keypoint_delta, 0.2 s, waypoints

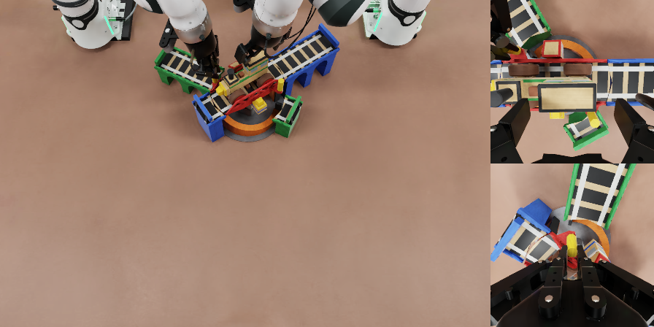R -99 874 582, 18 98 -2, 24 -2 97, 16. L 25 798 581, -12 97 19, 84 0 54, 88. Camera 1059, -1 94 33, 100 1 0

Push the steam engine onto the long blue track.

R500500500504500516496500485 L495523501492500500500499504
